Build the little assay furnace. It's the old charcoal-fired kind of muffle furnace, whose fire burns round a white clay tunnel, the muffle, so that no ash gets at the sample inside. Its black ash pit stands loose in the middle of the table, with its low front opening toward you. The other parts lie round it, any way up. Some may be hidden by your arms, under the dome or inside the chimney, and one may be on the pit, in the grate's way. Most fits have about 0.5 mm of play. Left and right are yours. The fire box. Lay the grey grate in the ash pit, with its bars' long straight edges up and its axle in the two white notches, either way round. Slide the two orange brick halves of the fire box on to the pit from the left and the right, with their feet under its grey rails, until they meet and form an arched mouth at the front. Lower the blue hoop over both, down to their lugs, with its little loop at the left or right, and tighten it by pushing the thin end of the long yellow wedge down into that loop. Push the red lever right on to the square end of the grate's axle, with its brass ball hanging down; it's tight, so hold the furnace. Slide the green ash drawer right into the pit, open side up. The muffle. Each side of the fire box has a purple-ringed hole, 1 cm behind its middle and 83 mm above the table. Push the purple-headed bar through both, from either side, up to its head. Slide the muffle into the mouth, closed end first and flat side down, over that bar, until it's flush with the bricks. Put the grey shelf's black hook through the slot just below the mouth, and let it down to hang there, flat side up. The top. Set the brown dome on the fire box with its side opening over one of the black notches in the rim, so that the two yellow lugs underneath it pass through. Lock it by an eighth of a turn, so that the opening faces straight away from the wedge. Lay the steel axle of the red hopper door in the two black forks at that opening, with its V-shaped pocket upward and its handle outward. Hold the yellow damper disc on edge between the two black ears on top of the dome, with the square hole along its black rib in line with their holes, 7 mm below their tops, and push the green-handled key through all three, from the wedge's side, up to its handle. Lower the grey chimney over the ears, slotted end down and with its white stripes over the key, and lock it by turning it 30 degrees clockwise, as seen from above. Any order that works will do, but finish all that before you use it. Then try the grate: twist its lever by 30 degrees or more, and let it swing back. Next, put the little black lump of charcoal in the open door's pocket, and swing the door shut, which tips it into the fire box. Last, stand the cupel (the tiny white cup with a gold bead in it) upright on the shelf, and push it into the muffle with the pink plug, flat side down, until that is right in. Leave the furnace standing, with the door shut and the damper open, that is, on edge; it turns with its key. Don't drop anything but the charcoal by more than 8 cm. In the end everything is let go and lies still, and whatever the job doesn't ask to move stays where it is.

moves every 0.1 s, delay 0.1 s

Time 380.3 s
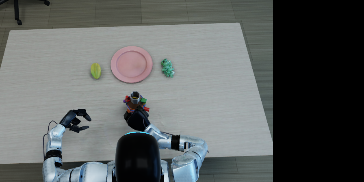C567 R501736318484594529408475530016e562707277 L440733308587547484517503599023e423700250

R557480475479509519505
R556483477479509521505
R553484479480509520505
R535487485486506516505
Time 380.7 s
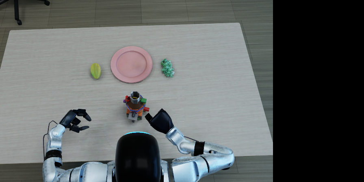C567 R524731310469595508418469548016e578693268 L440733308587547484517503599023e423700250

R521490490490504513505
R506495495495502509505
R504499497497501503505
R501501499499501501505
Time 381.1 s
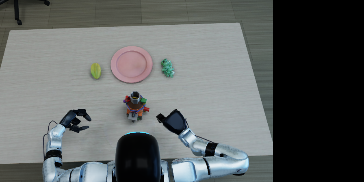C567 R528728308459591502423464553016e582681264 L440733308587547484517503599023e423700250

R502502499499501500505
R502502499499501500505
R502502499499501500505
R502501499499500500505
R502501500499500500505
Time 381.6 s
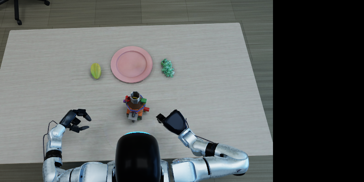C567 R528728308458591502424464553016e582681264 L440733308587547484517503599023e423700250

R501501500500500500505
R501501500500500500505
R500501500500500500505
R500500500500500499505
